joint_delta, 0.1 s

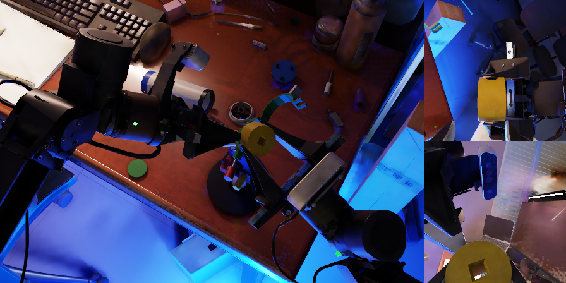R joints 37 73 35 65 -13 -9, 298 -43 343, 58 69 42, 68 -70 22, 42. L joints -28 94 110 -56 48 -14, 299 1 360, 9 -89 -45, -63 -40 67, 39. Camera 2 -4 879, 48 4 -88, 2 -100 -3

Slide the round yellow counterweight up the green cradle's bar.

R502500501502501499458 L501504504496502499501
